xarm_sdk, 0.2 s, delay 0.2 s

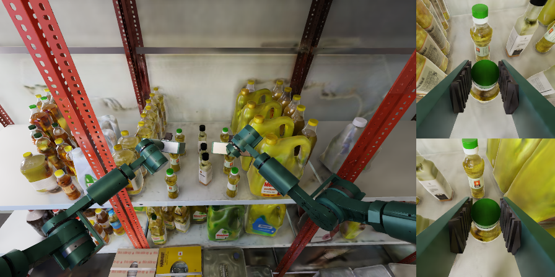R 718 -119 162, 76 -11 -65, -14 -99 0, 28. L 736 141 162, 74 -15 -65, -20 -98 0, 29. Base. Camera 55 1 757, 78 -2 -63, -2 -100 1
right.set_servo_cartesian([718.4, -119.0, 161.7, 179.8, -49.7, -7.8])
right.set_gripper_position(301)
left.set_servo_cartesian([735.9, 140.9, 161.9, 179.6, -49.4, -11.1])
left.set_gripper_position(305)
base.move(0.0, 0.0, 0.0)

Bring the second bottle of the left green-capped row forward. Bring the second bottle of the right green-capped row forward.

right.set_servo_cartesian([715.9, -119.1, 178.7, 179.9, -49.8, -7.8])
right.set_gripper_position(211)
left.set_servo_cartesian([733.0, 140.7, 178.9, 179.6, -49.5, -11.2])
left.set_gripper_position(214)
